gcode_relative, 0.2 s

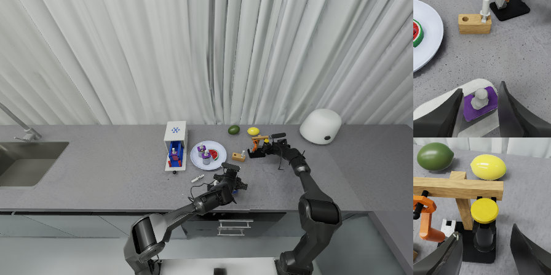R 517 -314 123, 80 14 -58, 18 -98 0, 42. L 314 -83 141, 66 -29 -69, -40 -92 1, 31. Camera -64 31 822, 69 0 -73, -2 -100 -2

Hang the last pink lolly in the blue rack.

T1 G91 G1 X7.8 Y2.1 Z-10.4 A0.0 B0.0 C0.0 S41.8
T2 G91 G1 X3.5 Y-2.1 Z-10.3 A0.3 B-0.4 C-0.4 S30.4
